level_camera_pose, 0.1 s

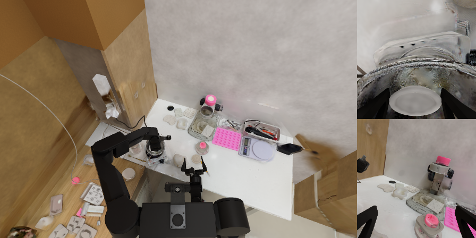R 99 1085 457, -5 -14 99, 97 -24 1, 98. L -141 1171 584, 1 100 1, 18 1 -98, 64. Camera 1268, 1 82 57, 100 -1 0
R525771364495486599597476501098 L465793396501600501518501402064

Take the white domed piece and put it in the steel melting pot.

R525771364495486599597476501100 L465795395501600500518500402053
